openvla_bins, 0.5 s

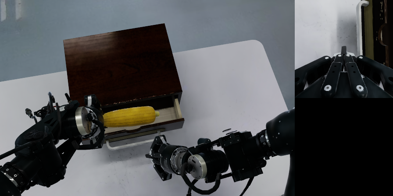R 9 171 1013, -49 7 87, -15 -99 -1, 0. L -124 63 937, 14 4 99, -14 -99 6, 33. Camera 1155, 0 -40 -92

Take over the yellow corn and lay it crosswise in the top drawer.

122 131 137 131 128 126 0 122 128 128 126 124 124 0
